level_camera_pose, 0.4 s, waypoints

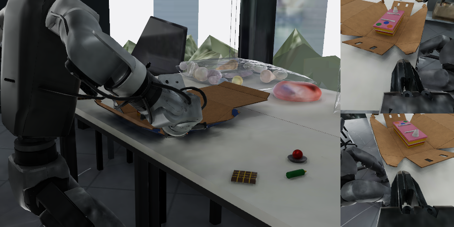R -6 276 867, -18 46 87, 98 -2 22, 0. L -209 277 1183, 71 46 -53, -60 2 -80, 0. Camera 326, 0 27 96, 100 0 0
R498569467482546587598498522000 L448569546571546447440502420000

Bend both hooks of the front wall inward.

R497570466480547586598501522000 L447570545571547447440501420000
